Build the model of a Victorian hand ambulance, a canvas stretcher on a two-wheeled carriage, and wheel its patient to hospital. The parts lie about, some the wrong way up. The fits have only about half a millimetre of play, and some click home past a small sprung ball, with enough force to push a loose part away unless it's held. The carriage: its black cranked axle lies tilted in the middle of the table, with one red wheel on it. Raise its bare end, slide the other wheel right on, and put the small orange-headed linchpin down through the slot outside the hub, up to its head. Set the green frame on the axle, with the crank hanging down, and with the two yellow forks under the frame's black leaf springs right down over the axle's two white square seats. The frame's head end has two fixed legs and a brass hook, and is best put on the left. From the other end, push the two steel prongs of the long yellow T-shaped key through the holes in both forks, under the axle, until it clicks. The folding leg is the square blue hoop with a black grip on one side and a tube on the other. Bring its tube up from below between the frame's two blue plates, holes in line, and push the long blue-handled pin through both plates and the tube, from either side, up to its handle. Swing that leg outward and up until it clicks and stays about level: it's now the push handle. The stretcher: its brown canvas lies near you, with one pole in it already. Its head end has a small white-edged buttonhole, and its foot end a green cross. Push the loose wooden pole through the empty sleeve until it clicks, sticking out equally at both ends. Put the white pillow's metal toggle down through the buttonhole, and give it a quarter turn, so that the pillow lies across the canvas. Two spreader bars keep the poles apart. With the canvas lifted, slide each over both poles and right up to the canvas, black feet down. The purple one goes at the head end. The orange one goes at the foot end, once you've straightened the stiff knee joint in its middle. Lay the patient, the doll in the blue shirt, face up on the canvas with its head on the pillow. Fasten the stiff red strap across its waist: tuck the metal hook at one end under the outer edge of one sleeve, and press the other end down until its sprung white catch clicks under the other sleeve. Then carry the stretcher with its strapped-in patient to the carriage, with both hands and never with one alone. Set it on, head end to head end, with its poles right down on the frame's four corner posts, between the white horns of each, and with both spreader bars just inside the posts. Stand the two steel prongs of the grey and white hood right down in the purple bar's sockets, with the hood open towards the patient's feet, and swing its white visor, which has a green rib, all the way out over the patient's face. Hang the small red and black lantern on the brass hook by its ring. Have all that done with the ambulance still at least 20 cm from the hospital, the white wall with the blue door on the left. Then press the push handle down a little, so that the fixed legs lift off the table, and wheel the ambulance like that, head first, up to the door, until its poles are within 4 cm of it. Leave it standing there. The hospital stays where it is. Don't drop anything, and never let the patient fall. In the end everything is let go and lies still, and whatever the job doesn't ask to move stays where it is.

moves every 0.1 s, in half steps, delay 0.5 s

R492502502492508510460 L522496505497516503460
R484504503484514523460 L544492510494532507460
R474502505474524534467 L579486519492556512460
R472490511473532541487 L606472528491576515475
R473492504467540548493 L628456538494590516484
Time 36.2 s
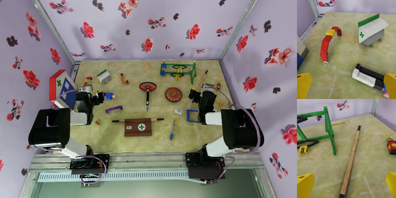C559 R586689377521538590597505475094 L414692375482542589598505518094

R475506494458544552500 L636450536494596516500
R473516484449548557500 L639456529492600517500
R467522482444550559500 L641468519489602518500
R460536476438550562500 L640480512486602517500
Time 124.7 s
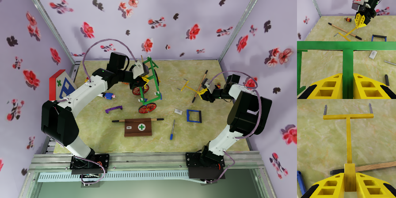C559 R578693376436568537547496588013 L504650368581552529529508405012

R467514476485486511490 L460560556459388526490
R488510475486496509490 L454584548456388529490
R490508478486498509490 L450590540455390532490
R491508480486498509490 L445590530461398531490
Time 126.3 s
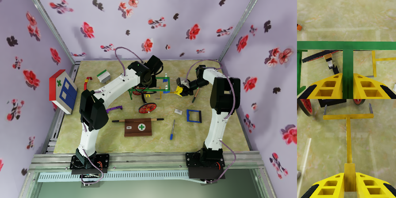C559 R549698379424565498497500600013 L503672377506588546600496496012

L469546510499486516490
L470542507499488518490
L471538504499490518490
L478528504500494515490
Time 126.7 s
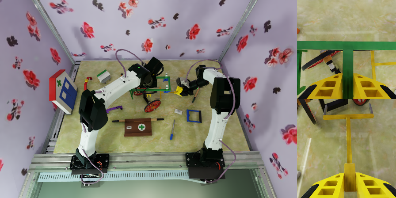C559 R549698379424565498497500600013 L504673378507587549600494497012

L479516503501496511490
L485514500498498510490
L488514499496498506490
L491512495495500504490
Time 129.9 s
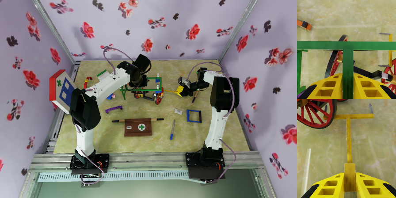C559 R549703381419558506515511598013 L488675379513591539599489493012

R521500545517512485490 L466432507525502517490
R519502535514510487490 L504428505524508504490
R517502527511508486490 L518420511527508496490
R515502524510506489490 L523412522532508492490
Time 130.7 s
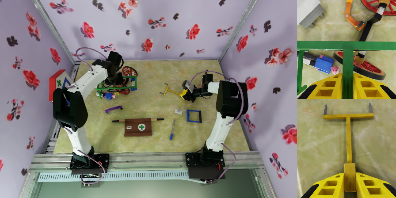C559 R559709382430565528542506591013 L454679384493593536600505505012

R508500507504502494490 L507474521513500494490
R506500504 L505488515507500497490
R505500502 L504494509
R503498501 L503498505
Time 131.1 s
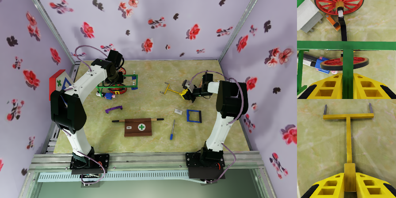C559 R559709384431566530543503590013 L456672385496590544600503503012

R503498501
hold
hold
hold
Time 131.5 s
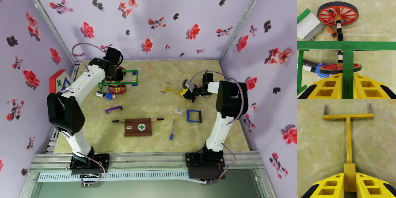C559 R560709385432567532544501590013 L457669387498587549600501503012

R499498498500500500514 L499476498
R499498498500500500514 L499450498
R499498498500500500512 L499424489
L497424475492500502490
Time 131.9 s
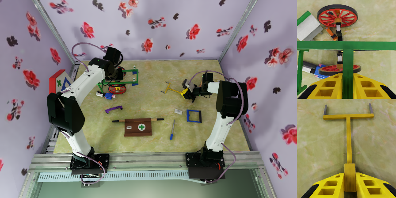C559 R560710385433567532544501590013 L457668387498587549600500503012

R515482489 L493432452485500505490
R530464479 L495438436479500507490
R502444479500492504500 L494454434477500508490
R466426483502486510500 L494470439477498508490
R402416492505476515500 L490510454476496509490
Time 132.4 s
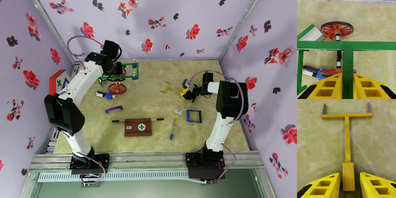C559 R561710385434568533544500590026 L458653390501583556600497503012

R356410503507470519500 L490538469474494510490
R329408511507466521500 L492556482476496509490
R327406516506470523500 L496552491479496507490
R332408518505472526500 L497546495483496506490
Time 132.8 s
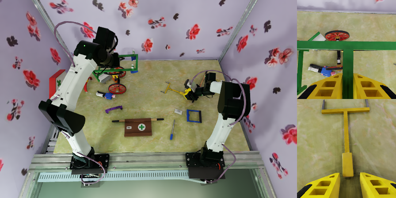C559 R562706382436570531544501590026 L459634383503581558600496500012

R333416515502474528500 L498544496483496506490
R330428513498472529500 L498540496485496505490
R326446510494470529500 L498530496488498503490
R326462505490468527500 L498514496
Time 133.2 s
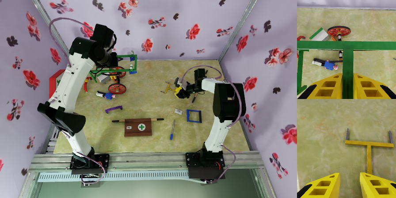C559 R541699382431569522529499596026 L458634381501583555600498501012

R327466503490468527500 L498504496
R330468499491468524500
R335470497491468524500
R363480495490472522500
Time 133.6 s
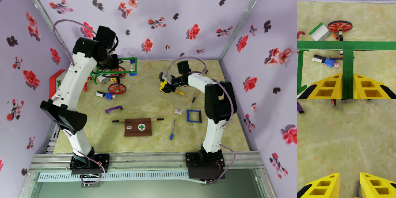C559 R515689385424563515516496599026 L458639380499587549600500502012

R392490490487476519500
R439496486485482516500
R467494486486486513500
R484492485488490512500
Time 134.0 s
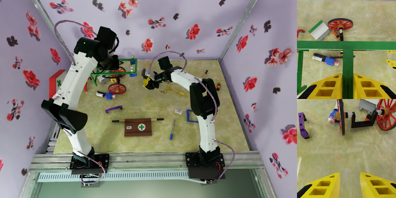C559 R489685388418558505502495600026 L458639380499587549600500502012

R486488489491490513500
R487488491492490512500
R487488491492490512500
R487490491494492511500
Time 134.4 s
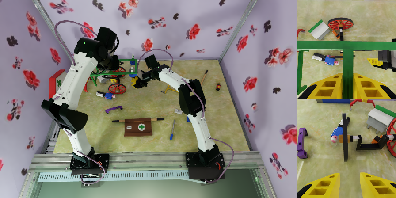C559 R476686387417555498495497600026 L458640380499587548600500502012

R491494491495494509500
R495496494496496506500
R497498497
hold
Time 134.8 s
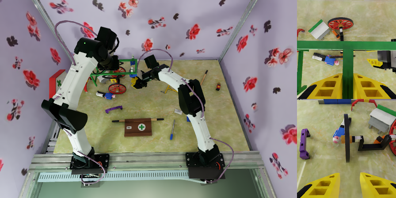C559 R476685387416554496494498600026 L458640380498587548600500502012

hold
R500498504
R500498504
R500498504
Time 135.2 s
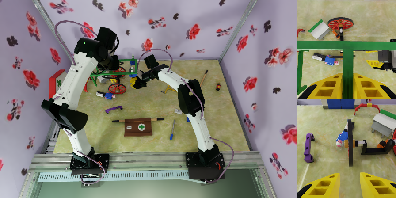C559 R475684386414551492492501600026 L458640380498587548600500502012

R500498504
R500498504
R500498504
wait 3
R479510503502500499507
R461516502502500499507
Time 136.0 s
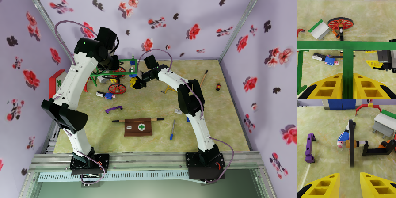C559 R475684386414550492491501600026 L458640380498587548600500502012

R455520503
R454524497
R455522494
R461516496
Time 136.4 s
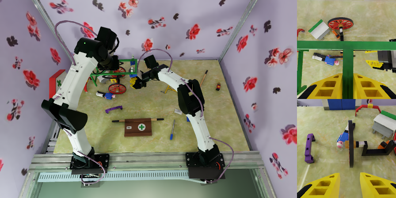C559 R474684386414550492491501600029 L458640380498587548600500502012

R470512501
R477512502
R477512502
R476514500
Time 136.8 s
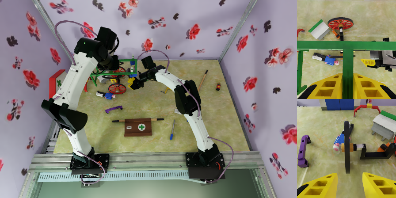C559 R469687387414550492491501600032 L458640380498587548600500502012

R474514497
R478514495
R483510497
R488506499
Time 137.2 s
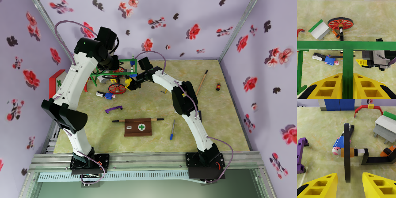C559 R465689387413549492491501600032 L458640380498587548600500502012

R491504500
R491504500
R491504500
R493504499
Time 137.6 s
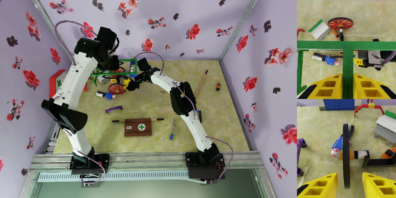C559 R463690387414550492491501600032 L458640380498587548600500502012

R495504498
R497504499
R500502500
hold
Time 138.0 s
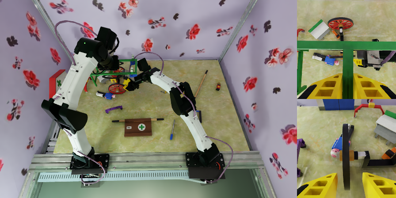C559 R463690387414550493492501600032 L458640380498587548600500502012

hold
hold
R500498500500500500467
R500500500500500500467
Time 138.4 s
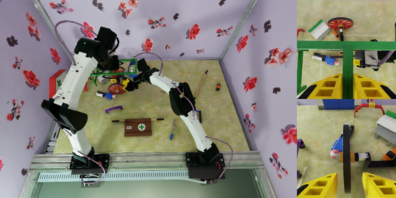C559 R462691387414551493492500600032 L458640380498587548600500502012

R500498500500500500487
R503500501500500500493
R503500501500500500493
R503498501500500500493
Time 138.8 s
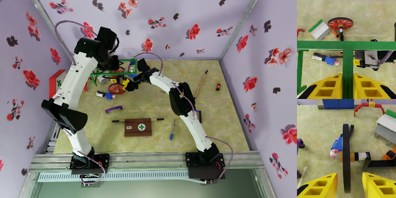C559 R462691386414551493492500600010 L458640380498587548600500502012

hold
hold
hold
hold
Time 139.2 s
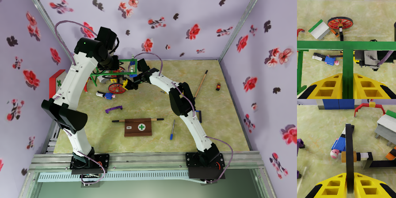C559 R462691386414551493492500600008 L458640380498587548600500502012

R513492500
R527484501
R547478496
R565472492
R590468485
R603464479
R580462478
R571462463
R565462446500496504492
R558462445
R559462437500496504492
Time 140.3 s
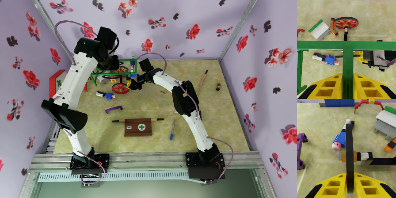C559 R474691387415552494494500600008 L458640380498587548600500502012

R561464437499498507492
R555462437499496507492
R559464437499496507492
R560464435500496509492
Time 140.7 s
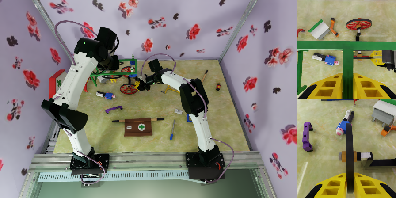C559 R484691382416553495495500600008 L458640380498587548600500502012

R553464434500496509493
R559466431500496509493
R557466432500496509492
R551466435498494510492
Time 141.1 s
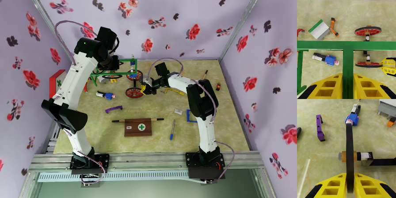C559 R492691377416554497496500600008 L458640380498587548600500502012

R547468439499494512492
R539470442499494512492
R534470440499492512492
R528470445499492512493
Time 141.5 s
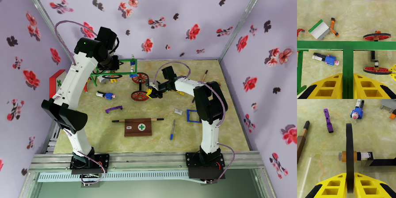C559 R502691369416555498498500600008 L458640380498587548600500502012

R517470455499492512492
R510478460498492510493
R506482464500492509493
R504488465498492510492
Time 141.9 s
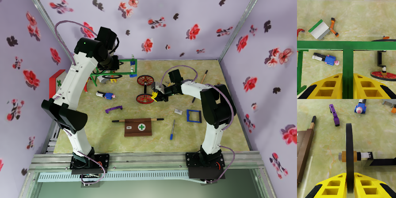C559 R509691365416555500500500600008 L458640380498587548600500502012

R504492465500492509493
R504498465499492507492
R502502466499492507493
R503504468498494505492
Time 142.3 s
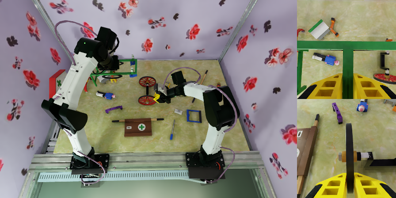C559 R511691363416554500500500600008 L458640380498587548600500502012

R504502470497494503492
R504502470497494503492
R504502470496494502492
R504502470496494502492
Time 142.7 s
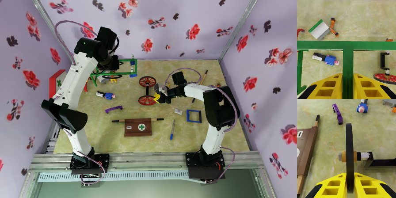C559 R512691363414552500500500600008 L458640380498587548600500502012

R504502470496494502492
R502502471496494502493
R502500475496494502492
R502500479496496500493
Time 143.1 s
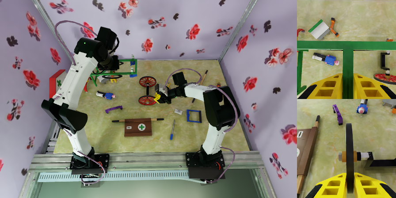C559 R512691363414551500500499600008 L458640380498587548600500502012

R500500485
R500500487
R500500491
R499500494
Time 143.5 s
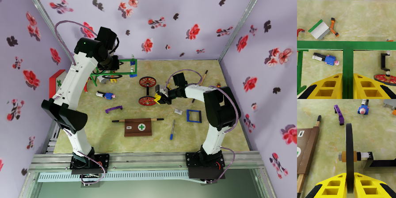C559 R512691361414550500498498600008 L458640380498587548600500502012

hold
hold
hold
hold
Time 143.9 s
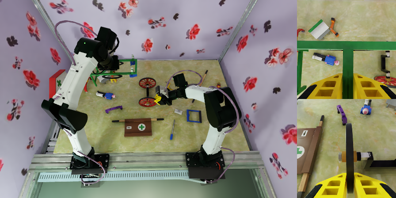C559 R512691360414550498497499600008 L458640380498587548600500502012

hold
R499500503500500500520
R499500503500500500520
R500500504500500500516
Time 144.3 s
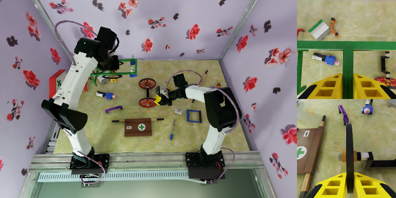C559 R512691359414550497497500600009 L458640380498587548600500502012

R501496513
R504496518505504502500
R503496516505504502500
R502496514
R501496511
R501496511
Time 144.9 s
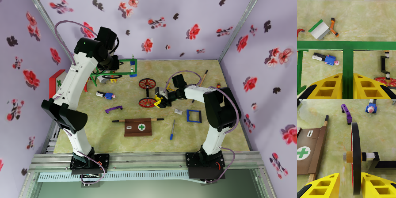C559 R512692357414551495496503600026 L458640380498587548600500502012

R501496511
R525484511
R550470508
R576468511500506500500
R586464511499506498500
R606484524498516496500
R624508535497524495500
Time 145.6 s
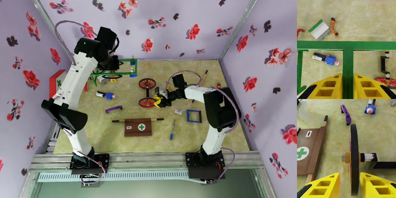C559 R512691358414550496496501600026 L458640380498587548600500502012

R642528545497534493500
R648540549496538491500
R643554548491538489500
R642568549488538488500
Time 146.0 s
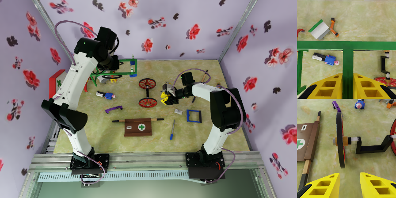C559 R526689364415552505505499600026 L458640380498587548600500502012

R616560546490530487500
R594546542495524489500
R551526529498512492500
R524518518499504494500
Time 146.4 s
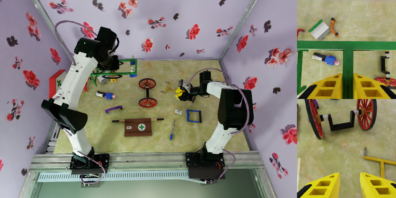C559 R551692373420554525529498596026 L458640380498587548600500502012

R504514509
R503514505
R503512505
R501512506
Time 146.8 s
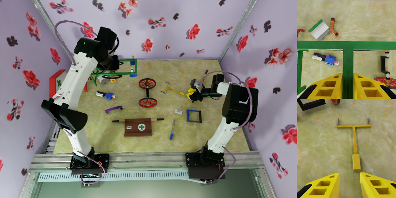C559 R568699379427558535544500590026 L458640380498587548600500502012

R500512504
R500508500
R499506498
hold
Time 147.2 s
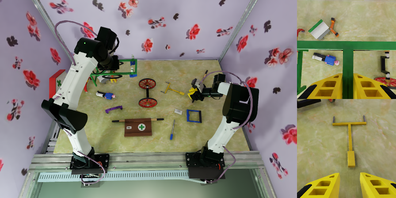C559 R569699380428559536544500590026 L458640380498587548600500502012

hold
hold
R483514506498500501509
R470524512498498501509
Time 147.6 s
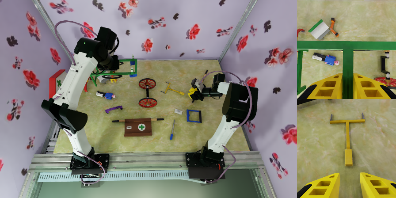C559 R569701381428560536544500590026 L458640380498587548600500502012

R463530515498500501505
R464528517
R473522517
R479522512
R483520506
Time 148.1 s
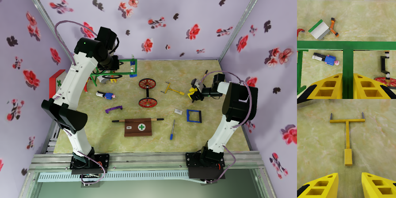C559 R568702381428560535544500590034 L458640380498587548600500502012

R483520501
R482520499
R481524498
R480526496
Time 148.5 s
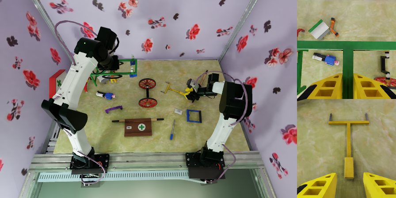C559 R563705384428560534542499591034 L458640380499587548600500502012

R484522494
R490518492
R494514492
R495512489
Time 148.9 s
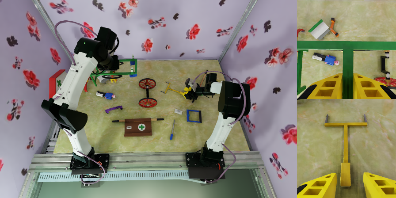C559 R562706386428560535543498590034 L458640380499587548600500502012

R495512489
R495512489
R496510491
R496506495
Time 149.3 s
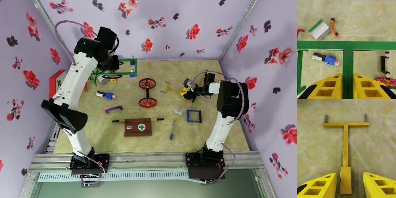C559 R560707386428560535543498590034 L458640380499587548600500502012

R497502499
hold
hold
hold
